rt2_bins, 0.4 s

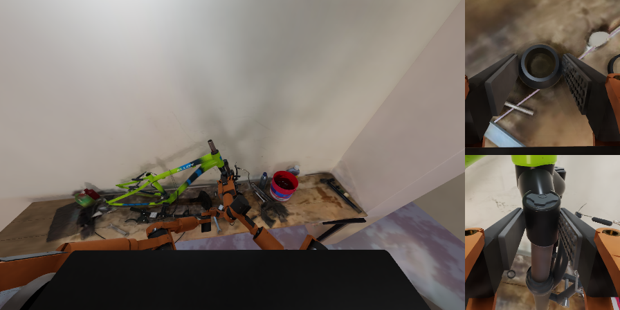R 578 42 418, 93 11 -36, 21 -95 25, 32. L 532 65 18, 44 -25 -86, -49 -87 1, 43. Base. Camera 53 0 1054, 75 -1 -66, 0 -100 1

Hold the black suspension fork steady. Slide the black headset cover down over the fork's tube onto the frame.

0 128 128 128 128 128 128 174 128 130 136 129 127 127 131 128 128 128
